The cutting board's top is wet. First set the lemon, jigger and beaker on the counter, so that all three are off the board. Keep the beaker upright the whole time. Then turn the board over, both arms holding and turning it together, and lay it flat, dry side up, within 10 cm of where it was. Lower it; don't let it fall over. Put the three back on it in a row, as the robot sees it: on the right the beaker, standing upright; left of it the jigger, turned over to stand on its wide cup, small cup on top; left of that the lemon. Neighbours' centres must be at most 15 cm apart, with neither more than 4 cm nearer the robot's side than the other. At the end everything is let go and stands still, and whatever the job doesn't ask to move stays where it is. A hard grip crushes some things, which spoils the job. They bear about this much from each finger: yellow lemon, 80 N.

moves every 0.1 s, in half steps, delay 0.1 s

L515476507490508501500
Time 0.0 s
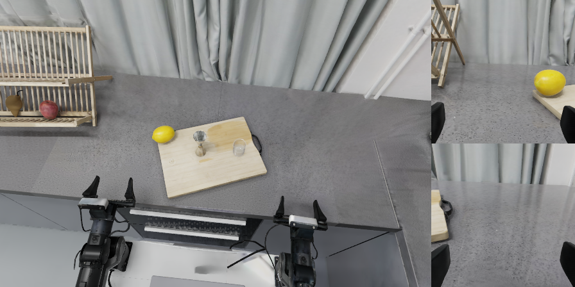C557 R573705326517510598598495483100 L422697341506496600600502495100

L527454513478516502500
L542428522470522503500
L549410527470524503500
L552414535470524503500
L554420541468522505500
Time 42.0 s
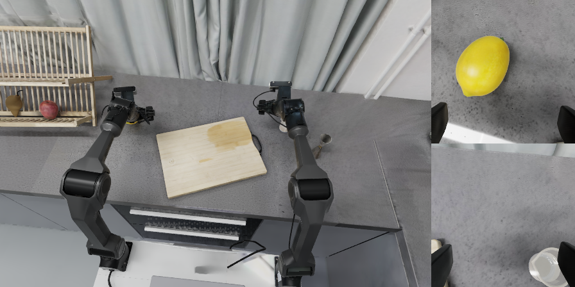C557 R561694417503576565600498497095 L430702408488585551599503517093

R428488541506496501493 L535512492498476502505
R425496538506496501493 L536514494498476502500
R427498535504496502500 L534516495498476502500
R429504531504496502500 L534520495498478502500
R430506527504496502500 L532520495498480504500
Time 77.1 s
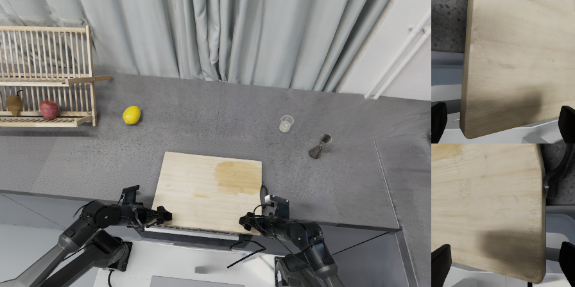C557 R536719309454582533584552488097 L458720316556580519583444494096

R483518512500492524500 L521506514500506476500
R483520510496494520500 L519508510494504479500
R485524508494496521500 L519512510492504479500
R482520506492496521500 L519508510492502481500
R480518504490496523500 L523508506488502479496
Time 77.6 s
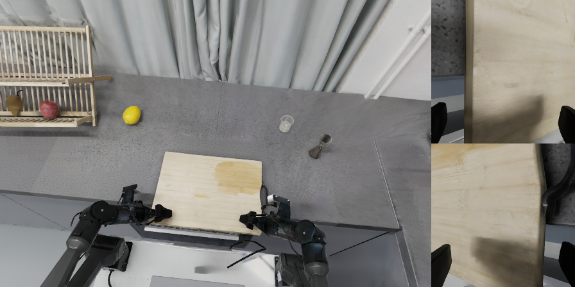C557 R536721312447577536581558495097 L459722319563574522577438487096

R476518502489496527500 L522508504485502475500
R474516501489496527500 L524510502483502474500
R476510496488496525500 L524502500486502477500
R477504494488498521500 L524494498486500481500
R477502492488500519500 L522490496486498483500
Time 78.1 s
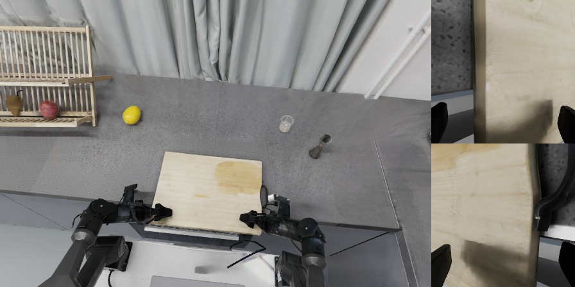C557 R536724314443574536578562497097 L459725320568571521574434486095

R475500492488500519500 L521492494484498483500
R475500492486500520500 L521492494484498483500
R477500492488500519500 L521492494486498483500
R479498494489498515500 L518492496489500487500
R485498495493498511500 L512494497493500491500
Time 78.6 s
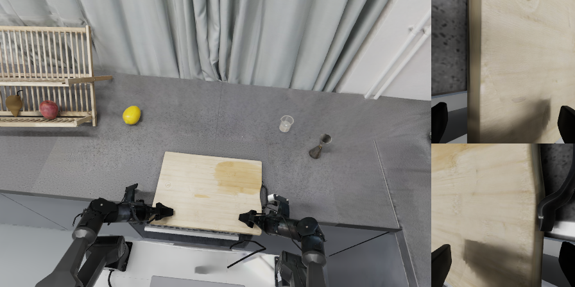C557 R534724313439572533575566494097 L461724320571568518570430490095

R492498497497500506500 L506496497495500494500
R496498496 L504496498
R498500496
hold
hold
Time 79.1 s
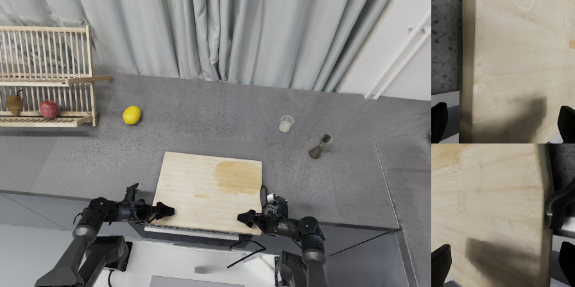C557 R533724313437571532573568493097 L462724320572567517569428491095

hold
R499478514502506500469 L503478514500494500465
R497456528504512500469 L507456527502488500465
R502432544508520497482 L504432542506480501478
R509420551511524493500 L499420552513474505494
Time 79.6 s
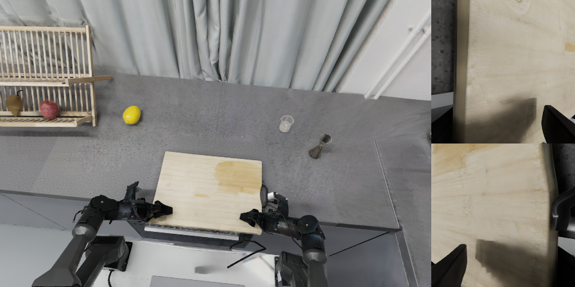C557 R533721315439572534573568488068 L462721321571568517570428496063

R506392558514530499500 L500392558514466499494
R508376561516538502500 L500374562514458495494
R514370563517546508490 L495368567513452489489
R519370564517550512490 L491368571513446485490
R522380562518550514486 L483380574514444480486
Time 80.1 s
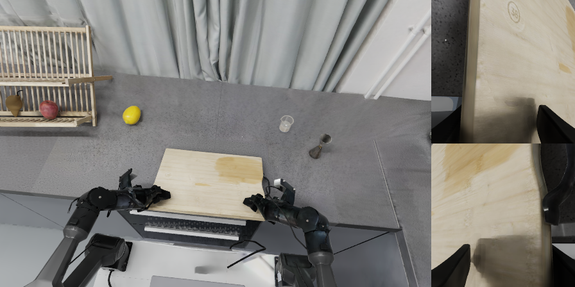C557 R535704323447572545568568471059 L462703329565569531568429515054

R524386560518548516490 L480388576516442480489
R524396556518546518487 L477396571518446478485
R525402554520544518491 L476400565520446476488
R525408550520542518489 L478402557519448474486
R525410548520540520492 L479402550519450470490
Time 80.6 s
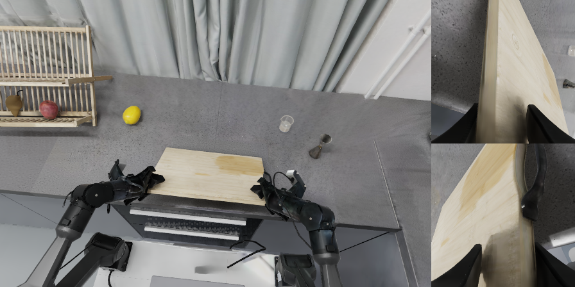C557 R537693328453570554550571451039 L460692336559566546553425540034

R521410546519540524489 L484402546517454464487
R519412544519538524492 L490402539514458460490
R519414544517538528489 L492406539512460459488
R517416545515538531491 L494412539508462457490
R519416546516538535488 L490416541508464457489
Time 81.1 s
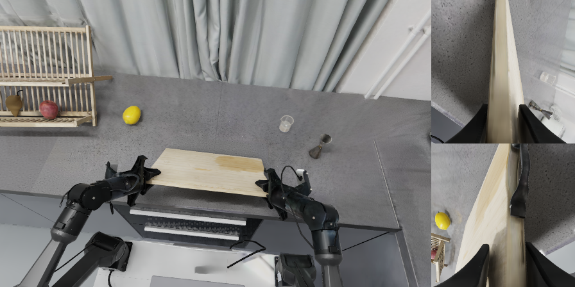C557 R539687330454566559526574438028 L459685339558561554524424560020

R519416546516538537490 L488422545508466459491
R519420546518536536486 L488424545510468459492
R519424546518536536489 L488424545510470461493
R519426544516536539489 L491424547512470461500
R516428543514534539491 L491420549510466455500
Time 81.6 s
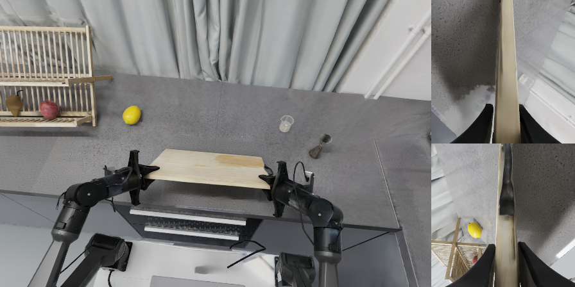C557 R539682334451558565494572431019 L460683340563555555503428569017

R516432543512534541495 L493418551505462449514
R515424545511540551495 L493418551498460444500
R515416549512542557500 L491420549499464446496
R519414550510544559508 L486434546502472458492
R519410552508542561514 L488430545500474456500
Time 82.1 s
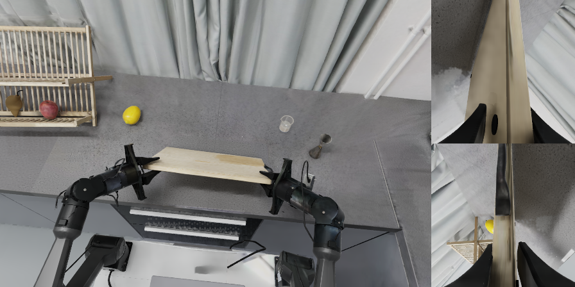C557 R539680336446551567475566429022 L461677344568545558479436574028

R519408552507542566500 L491420547497472448500
R515408553508532560496 L493410553494472442514
R513422549505522550493 L492402559494472442500
R513424551503518548500 L492402563495476446500
R518422559499520554500 L492422561496484458492
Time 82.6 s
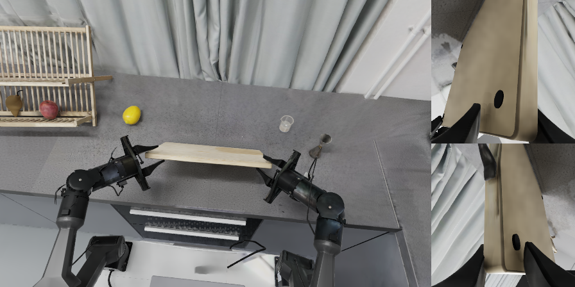C557 R538671343441536572449552431033 L463669351574532559458453578039

R518422562497520555514 L496432559494490464492
R519424564495518555500 L498432559490490461493
R512426563497512547495 L498434560486490459495
R512442557501508530488 L494434565486486461500
R509450553499506526492 L494434565486486461500
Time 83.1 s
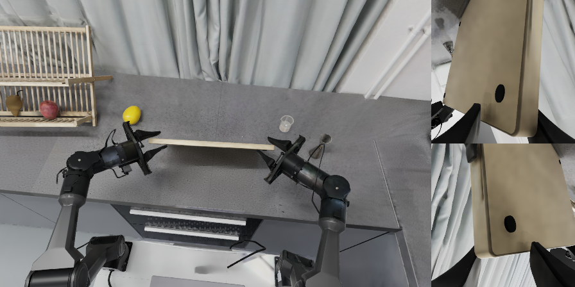C557 R540664354435525572436532430043 L465664360580527553458462582037

R507452554495506531493 L498438562482488460500
R505458554491506533500 L498446562476488460514
R503468554487504533506 L500454560472488461500
R508482558481506532509 L502470558475490468496
R512496557481508526500 L501480552484494481491
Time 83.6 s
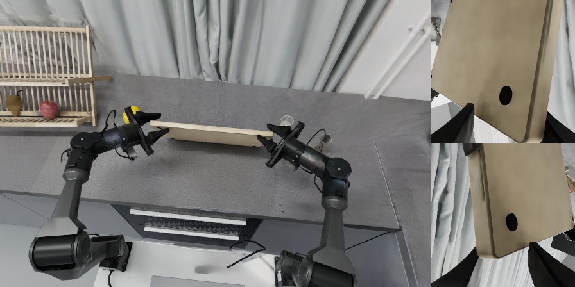C557 R540660364430519568434519427041 L465661373583521552450485585048

R513504551482508522500 L502486540488496485492
R510512541482506518500 L500494536484494485494
R510520535481506514500 L499502532480494486494
R509524531481508510500 L499508528479492488504
R509528527481508508500 L498514524479492488500
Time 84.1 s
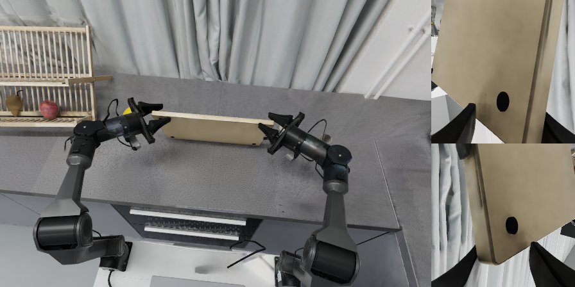C557 R541658372428515568433509427043 L466659380585518550452487587045

R509532525481508508500 L498518522477492488500
R508536523481508508500 L498522522477492490500
R508536523481508508500 L498522522475492490500
R508536521479506506500 L500524520475492490500
R508536517480506506500 L500522516477492490500
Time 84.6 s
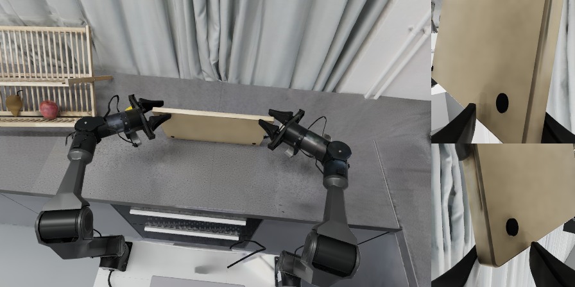C557 R541657375428514568432506427043 L467659382585517549452490587045

R507536513482508504500 L499522510477492490500
R507536509482508502500 L499524508477492492500
R507536507482508502500 L499524506477492492500
R507536507482508502500 L499522506479492492500
R507536507482508502500 L499522506479492492500
R507538507482508502500 L499524506477492492500
R507538507482508502500 L499524506479492492500
R507538507482508502500 L499522506479492492500
R507538507482508502500 L499522506479492492500
R507538509482508502500 L499522506479492492500
R507538509482508502500 L499524506477492492500
R507538507482506502500 L499524506479492492500
R505514528490506503500 L500502524485492489500
R503492548496506502500 L502480544491492489500
R504496562498504502500 L504484558493494487500
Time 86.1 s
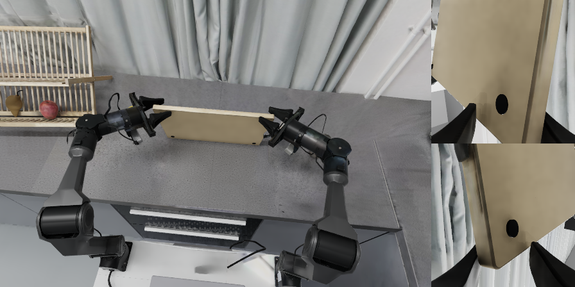C557 R542657379427513567433503426043 L467658386586516549452492587045

R502508562 L502496560491494489500
R500512544498502500500 L500500544493494493500
R500518536 L501506532493494495508
R497520528 L500506524496494496500
R494504521500502498500 L502494518
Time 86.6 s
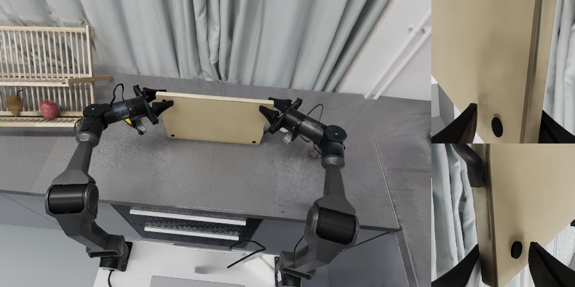C557 R544663391427515567432497427041 L467664398586516549451501587043

R491484509506500499500 L503474508506496497500
R488468499510498499514 L502462500512496497514
R487462495512498497514 L502456496514498497511
R487456493514498499507 L499452494516496496506
R489450489516500498500 L499448492514496497500
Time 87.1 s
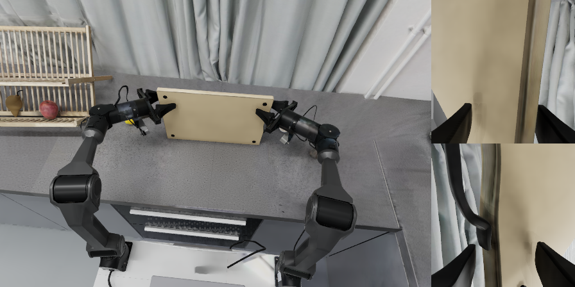C557 R544671395427518565433493426054 L467670401586518548451504587053

R488450485516500496500 L499446488514496497500
R488448483516500498500 L499448488514496499500
R488446485514500499500 L499448486516496498500
R488448485514500499500 L499448486514496497500
R488446483514500501491 L499446486514496497491
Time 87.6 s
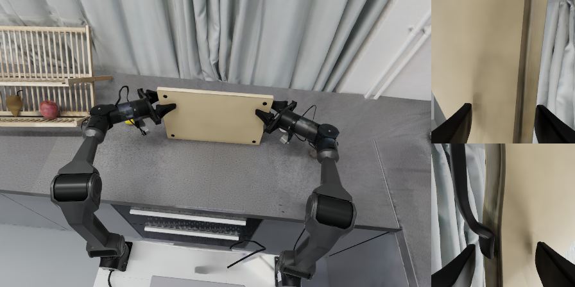C557 R543672395426518565433495426054 L467670402586517548451503587053

R490444483514500501491 L499446486512496497491
R490444483514502501495 L499446486512496497493
R490444483514502501500 L499446486512496497500
R492450485512500499500 L499448486512496497500
R493464489508500499500 L499458488510498497500
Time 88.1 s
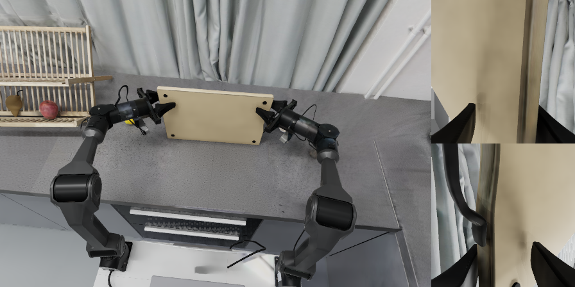C557 R543667394426516566433498426046 L467668401586516549450501587046

R497480494 L499474492506498497500
R498490498 L500488498
R500494500 L500496500
R500496500
hold
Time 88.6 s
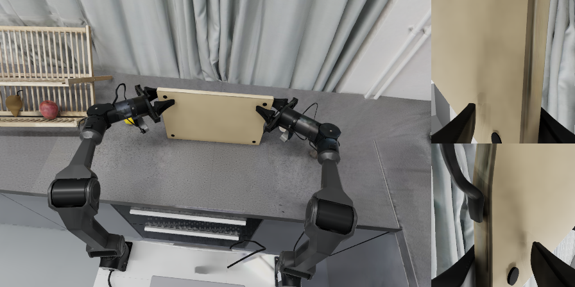C557 R542665393427515566433500426046 L467664400585513550449499586046

hold
hold
R499492508500500502494 L503494508500500500494
R499486514500500504494 L504488516498500498494
R498486520498500504488 L504486522498500498488
R498486522497500506494 L506494523494502499490
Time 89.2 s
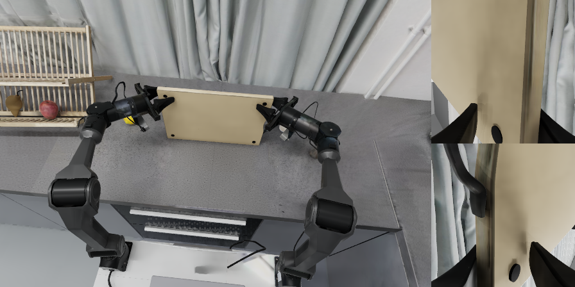C557 R542664395426515566433498426043 L467662402585513551449500586043

R501484526497502506494 L509494525494502499494
R501482528497502506494 L509492527494500497494
R501480530497502508504 L509490529494500497494
R499476532497502508500 L511486529494498497504
R499472534495504509500 L511482533492498497500
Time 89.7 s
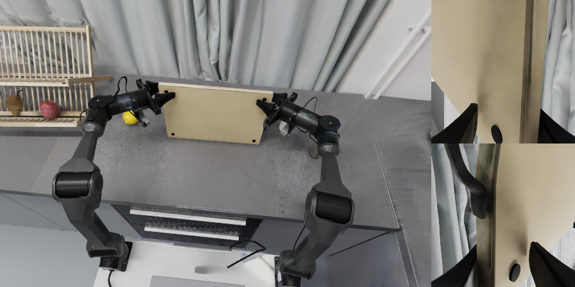C557 R543664400426516565434494425042 L468663407586516549449505586042

R500470536495504511500 L512480535492498497500
R500468542493506513500 L512478539490496497500
R498468544491506513500 L512476541489496495500
R499468546489506515500 L512474543489494491500
R498466544490508517500 L514472541489496489500
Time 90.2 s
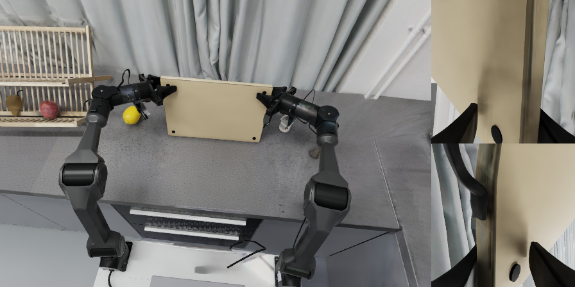C557 R544665408425519563434486426042 L468663415585520548449513585042

R500468544488508519500 L514474541486494485500
R502468544488510521500 L512474541486494483500
R502484542482510526500 L512490539480492480500
R502502542477512530500 L512506539474492477500
R501524528469512533500 L513528527465492473500
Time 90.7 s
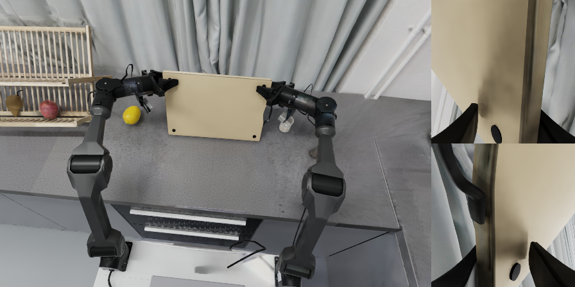C557 R544667416424519562435474429042 L469665422586520546450525583041

R500546518461512536500 L512550517459492474500
R496564496457508534500 L509566493457494476500
R492572479459506530500 L510576475458496480504
R488574457462502524504 L508576457463500488500
R486562441470500517500 L508570441469504493500
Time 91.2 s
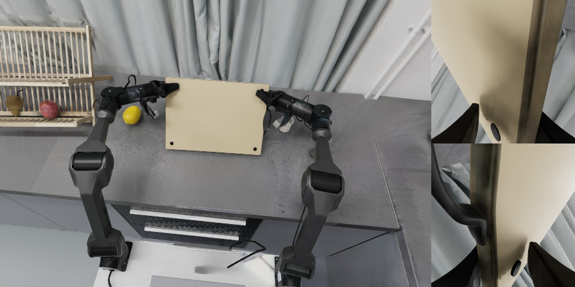C557 R545681415425520563440441446040 L469679422586519546452558565040

R485530451485498508500 L509534451486504499500
R484520445488496503504 L509522445492504499500
R482520438490496503500 L508522437490504501500
R483512447494494503500 L509514447494506501500
R485520447490496503500 L507524447492504501504
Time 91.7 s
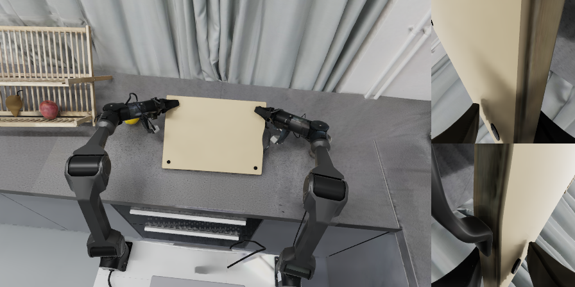C557 R545692405425526561443429460039 L468691413586525544453571552039

R484530441488496503500 L504532441488504501500
R485520451492496501500 L505522449494504503500
R487530455490498499500 L502532458493500507500
R492540457487502495500 L498544460489496509500
R492530463491502495500 L499534470495496511500
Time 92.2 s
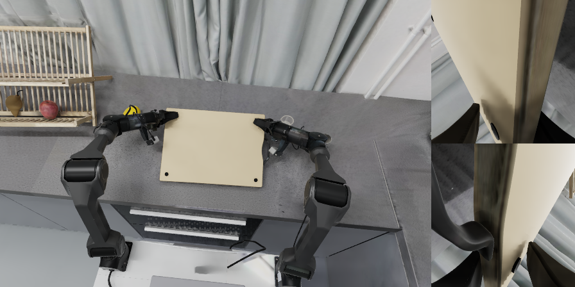C557 R544700397426531560444422471038 L467699404585530543452578540039

R497540468491504489500 L498542478496492517500
R497544474492506485500 L494546482498490522500
R496536478494504484500 L493538489504492524500
R496536484496504482500 L490538499507492527500
R499536488498502478500 L488534505511494529500
